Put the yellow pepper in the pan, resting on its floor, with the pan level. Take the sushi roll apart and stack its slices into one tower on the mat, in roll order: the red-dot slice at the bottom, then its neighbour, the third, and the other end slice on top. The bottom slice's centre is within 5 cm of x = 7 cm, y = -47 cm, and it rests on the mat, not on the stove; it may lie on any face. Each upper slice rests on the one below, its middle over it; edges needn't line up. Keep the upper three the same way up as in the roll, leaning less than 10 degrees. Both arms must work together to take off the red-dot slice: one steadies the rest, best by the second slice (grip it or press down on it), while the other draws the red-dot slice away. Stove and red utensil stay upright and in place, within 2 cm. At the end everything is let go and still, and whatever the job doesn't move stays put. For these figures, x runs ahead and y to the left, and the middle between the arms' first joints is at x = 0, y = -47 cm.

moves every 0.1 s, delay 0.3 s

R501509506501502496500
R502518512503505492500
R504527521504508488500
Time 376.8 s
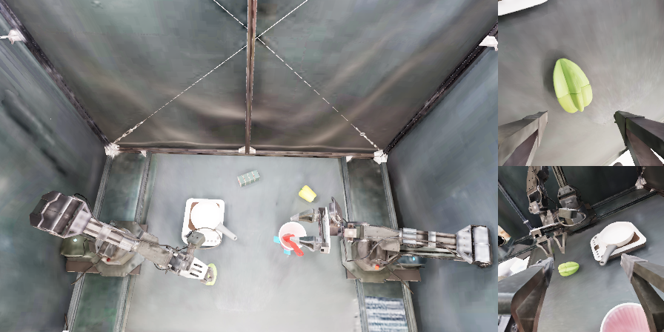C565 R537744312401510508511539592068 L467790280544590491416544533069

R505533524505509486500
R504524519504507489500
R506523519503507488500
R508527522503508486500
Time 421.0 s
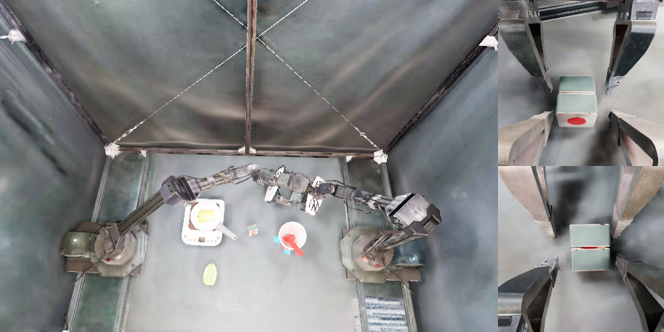C565 R557805357457588518539500592057 L553807358577554466539501592058

L503493502
L502495501
L501496501
L501496500
L501497500
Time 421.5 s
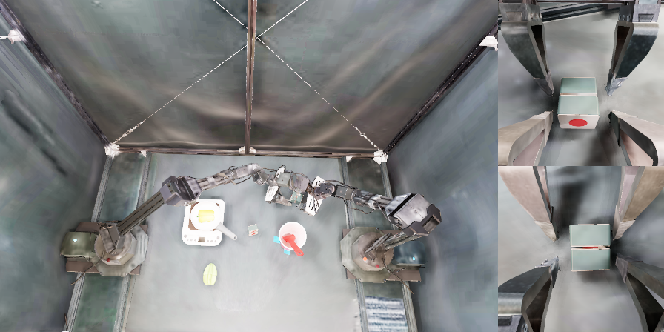C565 R557805357457588518539500592057 L554806358577554467539501592058

L501496500
L500497500
L500497501
L500497501
hold
hold
L501497500
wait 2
R500501500500500500464 L500498501500500500465
R499500501500500500464 L500499501500500500465
R500500500500500500477 L500499500500501500477
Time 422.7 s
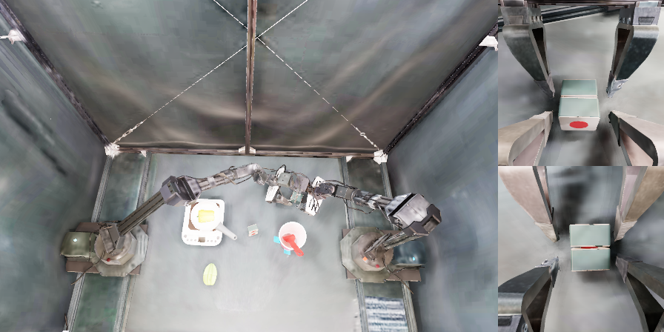C565 R557805357457588518539500592057 L554806358578554467539501592058

R500501500500500500488 L500500501500500500488
R500501500500500500488 L500499501500500500488
R500500500500500500488 L500500501499500500488
L493498503
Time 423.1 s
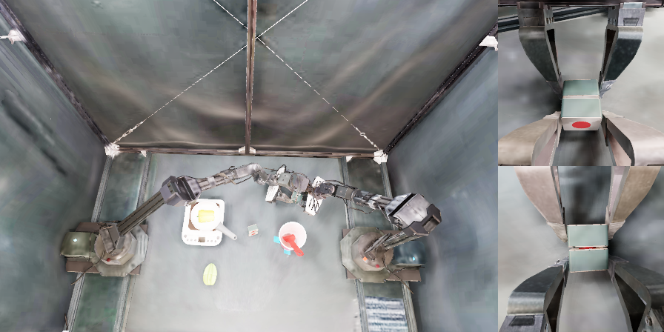C565 R557805357457588518539500592035 L554805358577554467539500592036

L485498506500502500490
L478486507501503500490
L473474508501504500490
L478474508
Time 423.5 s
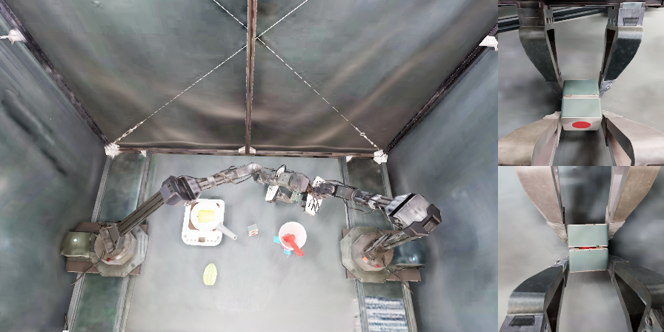C565 R557805357457588518539501592035 L553805358577554466540501592036

L476477498500506501490
L473478488501510501490
L471476485502512501490
L471478480502513501490
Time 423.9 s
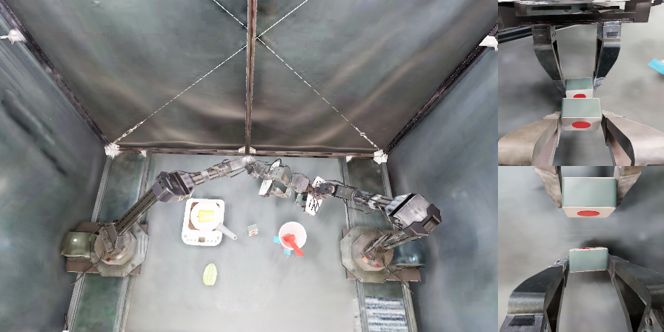C565 R557805357457588518539500592035 L547797360577553464543499590036

L470482477501514502490
L473486478501512502490
L473489476501513502490
L472490473500513502490
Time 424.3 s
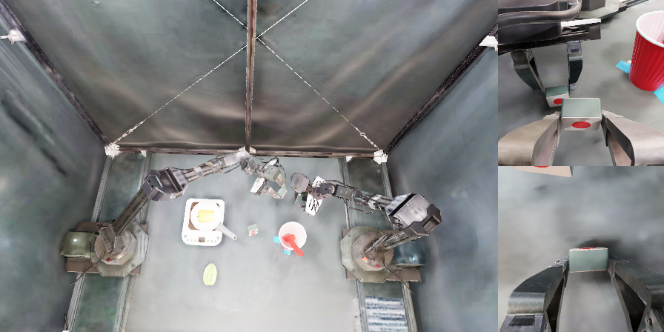C565 R557805357457588518539500592035 L539787355571554454556496583036

L474492473499512502490
L474493472499513502490
L473494467499515503490
L478497471499512503490
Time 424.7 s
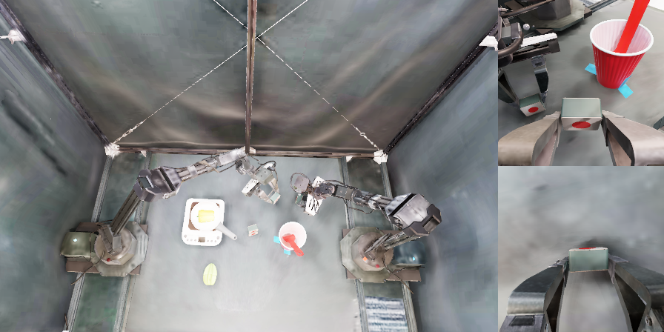C565 R557805357457588518539500592035 L531781347563554445568495573036

L477499468499513503490
L475500465499515503490
L478502470498513503490
L478504469498514503490
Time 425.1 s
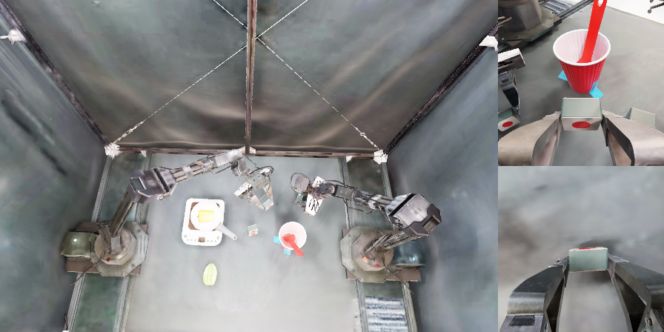C565 R557805357457588518539500592035 L523777339554555436578496563036

L476507469497516503490
L479508473498514503490
L484515479497512504490
L487520484497511504490
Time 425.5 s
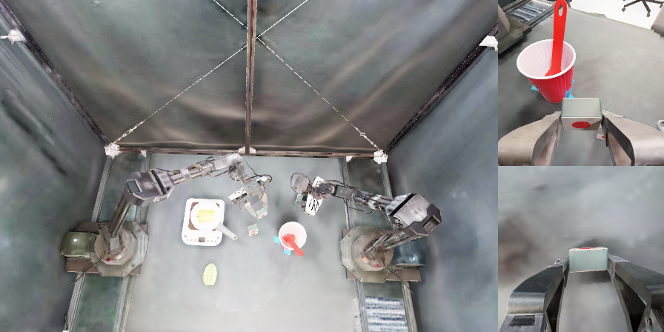C565 R557805357457588518539500592035 L517775329543555428587497549036

L488525487497510504490
L492523491498507503490
L495523493498504503490
L497522496498502503490
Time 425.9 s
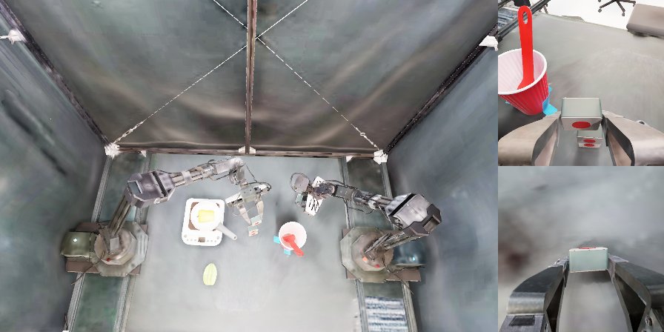C565 R557805357457588518539500592035 L512776323532554422593498537036

L497523496498501504490
L496523496498501504490
L496524496498501503490
L496525496498501504490
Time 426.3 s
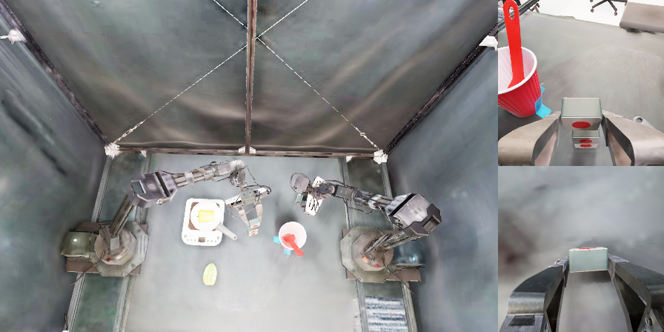C565 R557805357457588518539500592035 L511780322529554421594498533036

L495523496498501504490
L495519495498501504490
L495517496498500504490
L495517495498500504490
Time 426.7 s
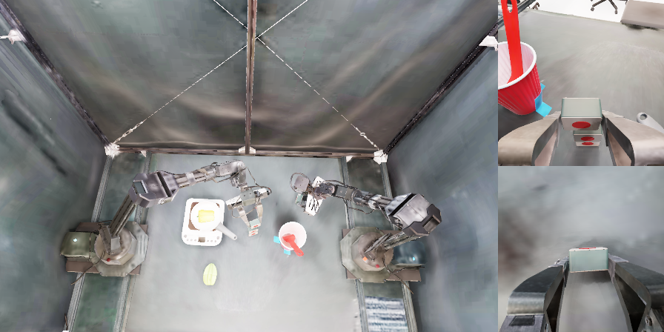C565 R557805357457588518539500592035 L512782323529554421594497533036

L494517495498501504490
L494516495498501504490
L495513496498501504490
L497507497
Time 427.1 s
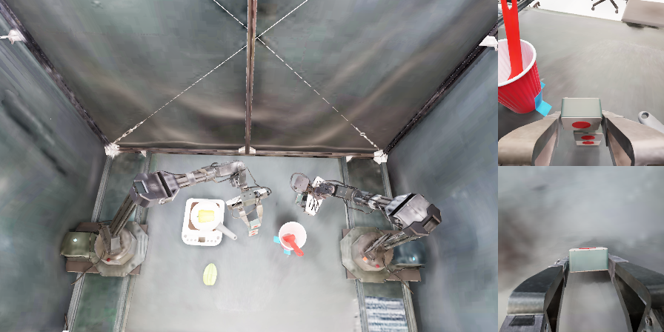C565 R557805357457588518539500592035 L512783323529554421594498533036

L498504498
L499502499
hold
hold
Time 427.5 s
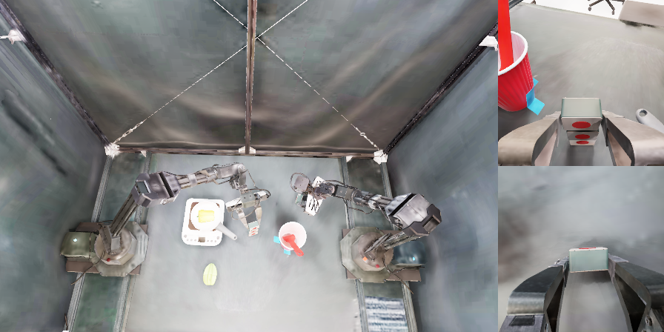C565 R557805357457588518539500592035 L511786322527554420595501532036

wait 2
L501499501500500499524
L501499500500500499524
L500500500500500500517
hold
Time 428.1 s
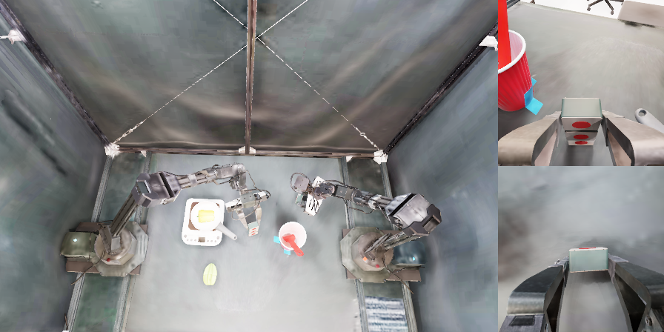C565 R557805357457588518539500592035 L510787321527553420595501532041

hold
hold
hold
R499489500499501501490 L498492507
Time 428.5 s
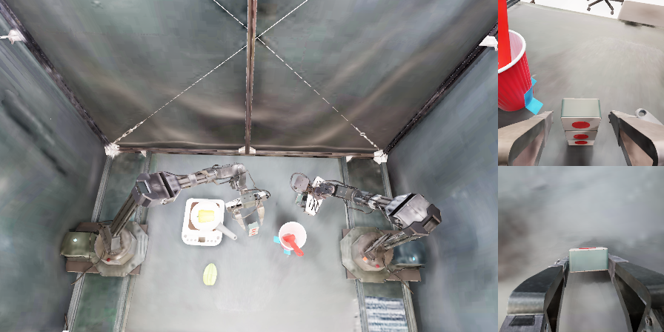C565 R557805357457588518539500592035 L510787321527553420595501532058

R498478499497503501490 L496483514
R490460493496505503490 L493473523501499499500
R481447490496506504490 L492467530502498498500
R476447485497506503490 L490469532502495497500
R476455480497505501490 L488474530502494497500
R478459479497505501490 L487479529502493498500
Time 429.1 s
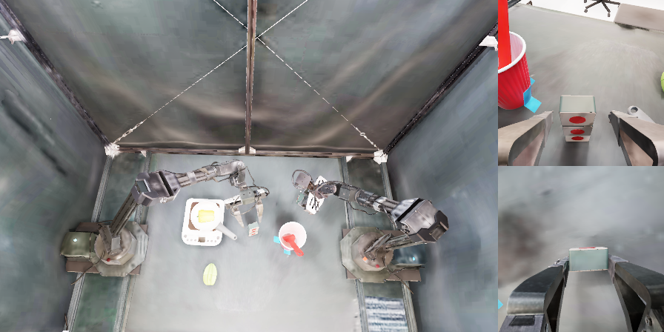C565 R556796354457589515548509587035 L508783326525553419595504532058

R484471487498503501490 L490485518502495499500
R483473485499503500490 L489488517501495499500
R481471481498505499490 L488489517501495499500
R476466474499505499490 L486488520501494499500
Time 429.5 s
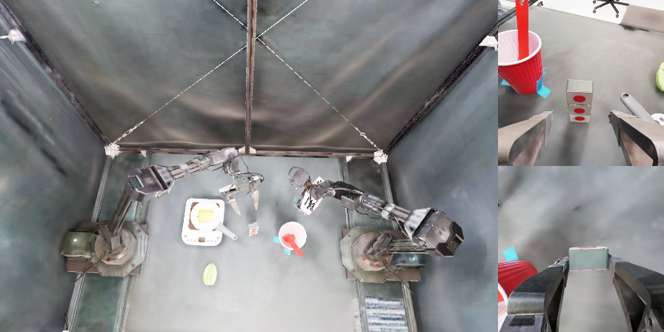C565 R551785348458590513555514582035 L505778334531553421593502537058

R482474482500503499490 L489489518501495499500
R481476481501503499490 L494491511501497499500
R478476479501506498490 L498492504
R474473472502506498490 L499492500
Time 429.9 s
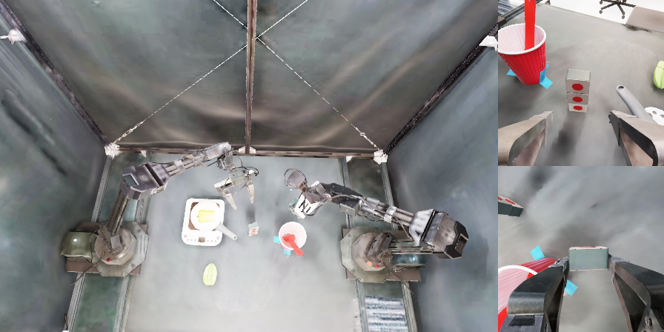C565 R546778340463592511563516576035 L501777339535553423590503543058

R471475471503507497490 L499492500
R470478472504508497490 L499492501
R475483480504505498490 L499494501
R473486481505506499490 L500496500
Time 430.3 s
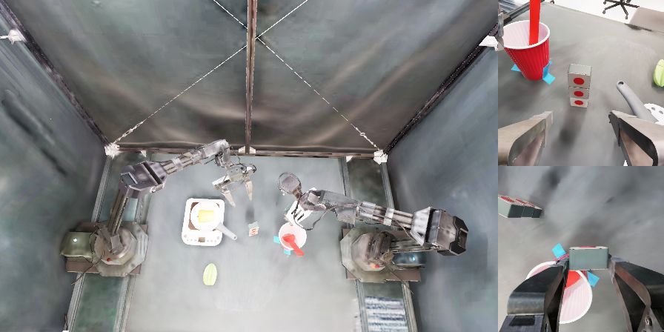C565 R541772333468594514571514569035 L500776341536553423590503544058

R469487480506510499490 L500498501
R468488478506510500490
R465491477508510500490
R463494480509513501490
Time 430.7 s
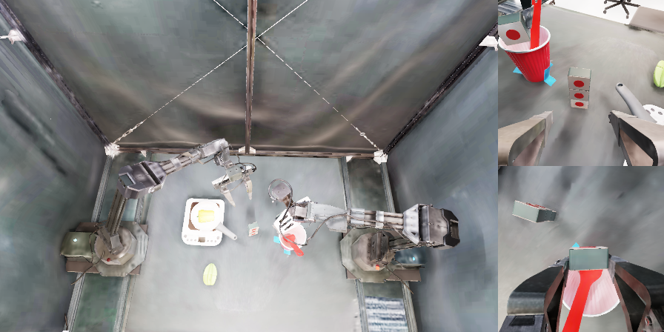C565 R533768326475595521580508560035 L500774341537553424590501544058

R468494485508510502490
R471499487508509502490
R474502491508510502490
R476504493508509502490
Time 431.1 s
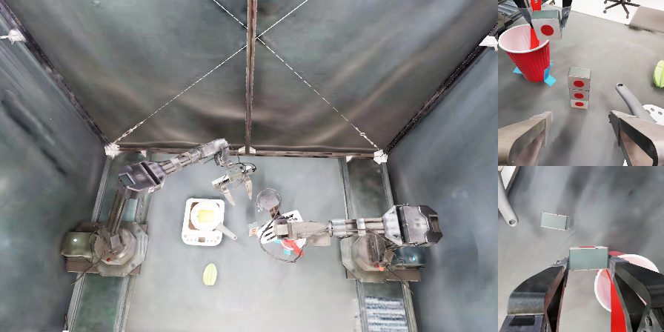C565 R523768319482593532589502546035 L500774341537553424590501544058

R480500493506505502490
R485500498504503502490
R488499503503501502490
R490500504503501503490
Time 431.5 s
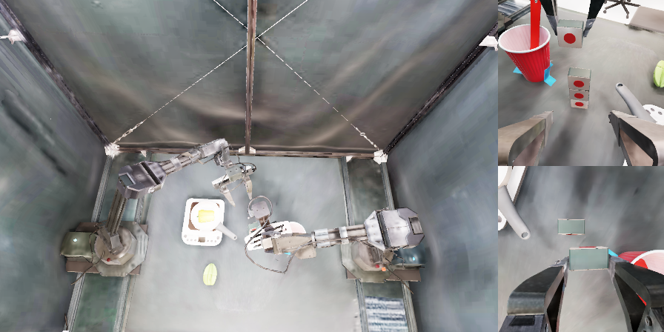C565 R516771316487590541594498535035 L500774341537553424590501544058

R491499504502501503490
R491498505502500503490
R491498506502500502490
R491499507502501502490
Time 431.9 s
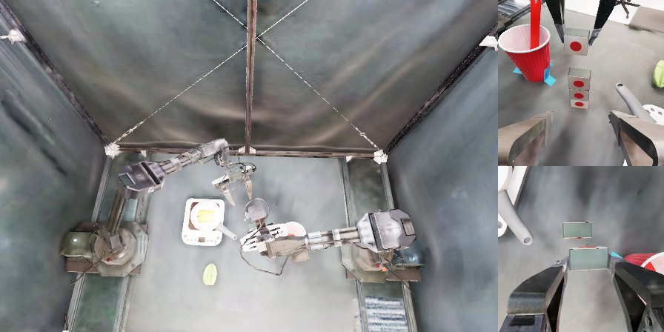C565 R514774316489589544595497532035 L500774341537553424590501544058

R492497506502501503490
R492493504502500503490
R493492502501499503490
R494492501
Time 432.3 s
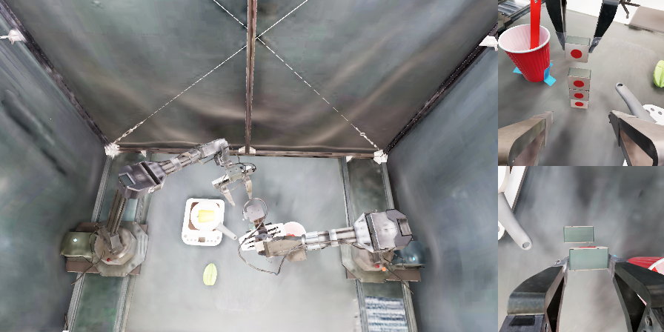C565 R513776318489589545595496531035 L500774341537553424590501544058

R494492501501500503490
R494491502501500503490
R495493501
R497495500
R499497500
